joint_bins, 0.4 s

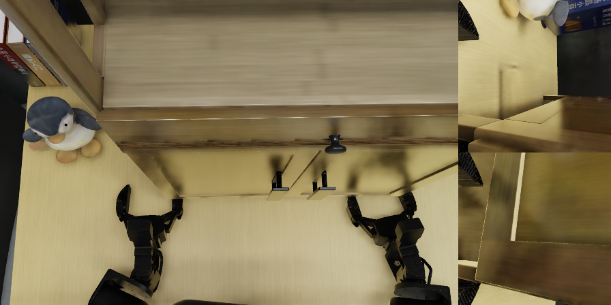R joints 15 -21 4 -53 -21 -35 19, 362 -355 26, 92 17 -36, 19 -98 0, 105. L joints 9 19 -38 -62 23 -33 27, 372 196 23, 94 2 -34, 3 -100 0, 105. Camera 164 4 1199, 23 0 -97, -1 -100 0

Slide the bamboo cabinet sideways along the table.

131 127 129 123 129 130 127 255 124 134 119 129 136 125 130 255
